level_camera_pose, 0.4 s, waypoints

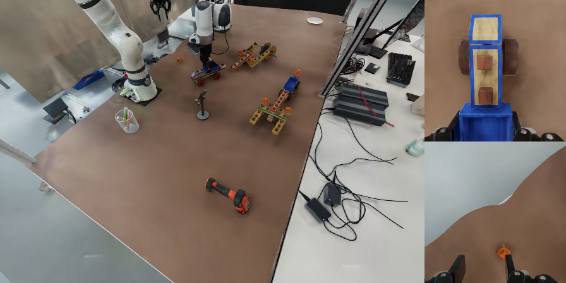R -333 497 1336, 0 100 0, 89 0 46, 48. L -47 678 1034, 1 100 2, -51 -1 86, 53. Camera 765, -1 83 56, 100 2 0
R417624584500600500589500546048 L488669509501600502449499586053

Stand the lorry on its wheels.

L488668508500600501449499586012
